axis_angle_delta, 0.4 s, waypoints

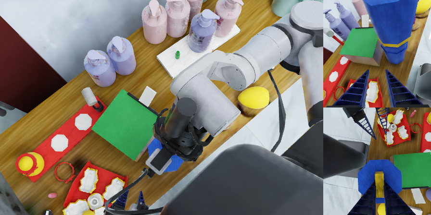R 210 -55 291, -7 38 -92, 99 15 -1, 16. L 195 80 201, 48 -66 -57, -87 -41 -26, 36. Camera 173 -1 1135, 15 -14 -98, -68 -73 0

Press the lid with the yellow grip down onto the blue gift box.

right position: 0.1 0.0 -1.7; rotation: -0.59 -0.53 0.61 0.9; gripper: 0.0
left position: 0.0 0.0 0.0; gripper: 3.6
